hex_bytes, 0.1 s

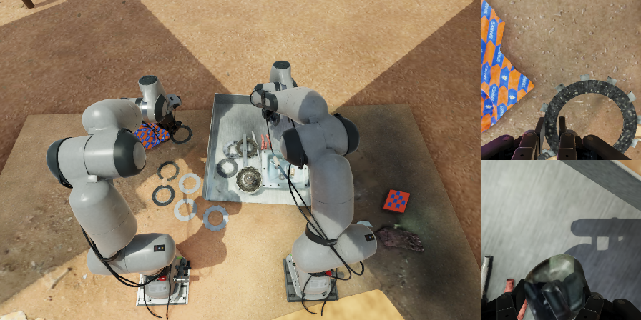R 161 1057 797, 1 100 0, 89 -1 45, 65. L -360 1024 688, 0 100 0, 98 0 -18, 20. Camera 1139, -1 89 46, 100 1 0

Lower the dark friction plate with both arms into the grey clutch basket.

7FB7F97FD800800800B787FB80580A800800800FEA
